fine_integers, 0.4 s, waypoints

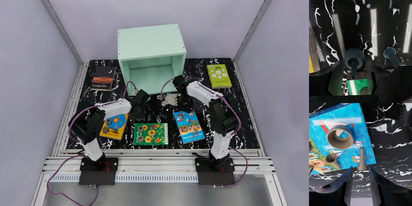R 305 -190 64, 0 1 -100, 100 -5 0, 27. L 275 112 21, 36 -3 -93, -10 -100 0, 37. Camera -170 -14 957, 51 3 -86, 1 -100 -2
30483,-18977,6362,-22644,-21610,-112,2715,27472,11181,2103,30711,-1486,5754,3683

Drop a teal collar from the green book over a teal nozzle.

30736,-18955,5659,-22633,-21589,67,2710,27448,11108,1956,30703,-1465,5752,2372
